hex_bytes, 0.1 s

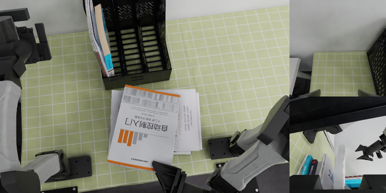R 34 821 56, -93 10 35, -3 -98 20, 18. L -330 737 380, -11 68 73, 99 2 14, 74. Camera 978, 0 95 31, 100 0 0

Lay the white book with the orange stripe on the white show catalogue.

8047CD808800800800FFF800800800800800800000
